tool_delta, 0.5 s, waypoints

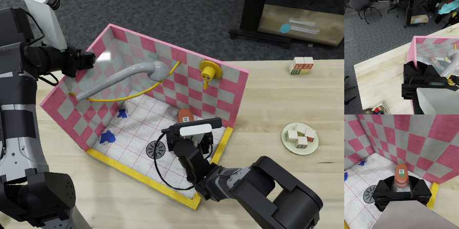R -11 798 406, -12 37 92, 99 -2 14, 57. L -264 532 495, 35 65 67, 88 0 -47, 8. Camera 843, -7 87 49, 100 7 0

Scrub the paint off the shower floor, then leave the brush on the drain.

R516421545509499499487 L501502499500501500492
